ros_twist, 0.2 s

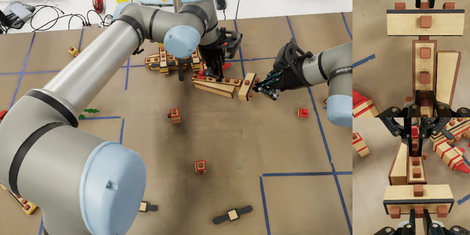R 571 -249 138, 25 53 -81, 88 -47 -3, 13. L 632 -131 117, -19 -27 -94, -89 46 4, 14. Camera 181 -18 786, 41 5 -91, -2 -100 -7

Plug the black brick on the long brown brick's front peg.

right_twist: {linear: {x: 0.008, y: 0.013, z: -0.005}, angular: {x: 0.00, y: 0.00, z: 0.00}}
right_gripper: {position: 0.000}
left_twist: {linear: {x: 0.001, y: 0.001, z: 0.002}, angular: {x: 0.00, y: 0.00, z: 0.00}}
left_gripper: {position: 0.000}
